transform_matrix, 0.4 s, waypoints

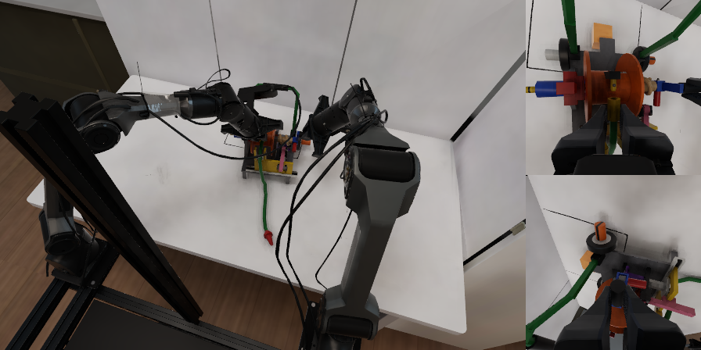R 447 -141 144, 25 46 -85, -93 -12 -34, 15. L 406 -22 143, 42 -24 -87, 9 -95 30, 14. Camera -159 -195 799, 55 16 -82, 29 -96 0
right matrix: 0.261 -0.932 0.252 0.447 -0.878 -0.121 0.463 -0.141 -0.401 -0.342 -0.850 0.144; gripper: 0.015
left matrix: 0.901 0.086 0.424 0.406 0.204 -0.949 -0.241 -0.022 0.382 0.303 -0.873 0.143; gripper: 0.014

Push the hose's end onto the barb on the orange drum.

right gripper: 0.000
left matrix: 0.903 0.084 0.422 0.413 0.200 -0.950 -0.238 -0.019 0.381 0.299 -0.875 0.141; gripper: 0.000
